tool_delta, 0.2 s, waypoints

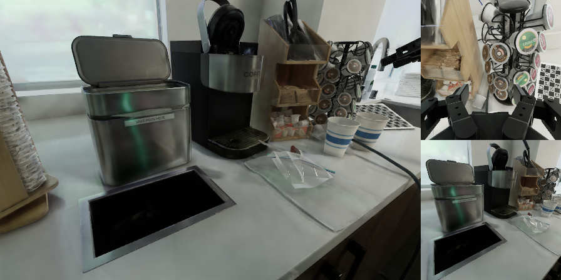R 536 27 639, -42 54 73, 89 9 44, 64. Camera 307, 1 41 91, 100 -2 0

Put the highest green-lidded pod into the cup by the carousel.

R552582502528515476501
